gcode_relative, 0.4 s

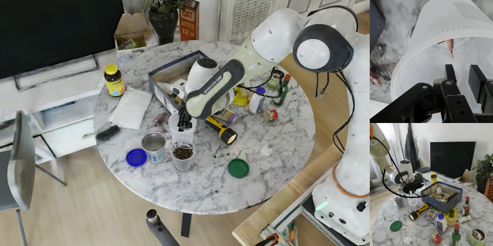R 577 213 109, 12 24 -96, -88 47 0, 22. Camera -15 657 1091, 48 -38 -79, -62 -79 0

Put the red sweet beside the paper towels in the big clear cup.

G91 G1 X-0.8 Y-1.8 Z8.6 A0.1 B0.0 C0.1 S26.5
